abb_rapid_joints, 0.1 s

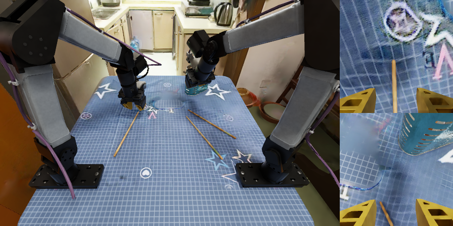R joints 34 95 67 -31 11 12, 359 -111 127, 53 12 -84, 30 -95 5, 36. L joints -29 102 65 -45 0 -16, 296 148 49, 12 -6 -99, -22 -97 4, 36. Camera -237 4 478, 76 -1 -66, -1 -100 0
T_ROB_R: MoveAbsJ [33.6,95.0,66.7,-30.5,11.3,12.2], vmax, fine, tool0;
T_ROB_R: g_MoveTo 35.5;
T_ROB_L: MoveAbsJ [-28.7,102.1,64.6,-44.8,0.2,-16.0], vmax, fine, tool0;
T_ROB_L: g_MoveTo 36.4;

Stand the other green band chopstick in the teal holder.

T_ROB_R: MoveAbsJ [35.6,97.4,66.2,-40.1,6.5,14.0], vmax, fine, tool0;
T_ROB_R: g_MoveTo 36.5;
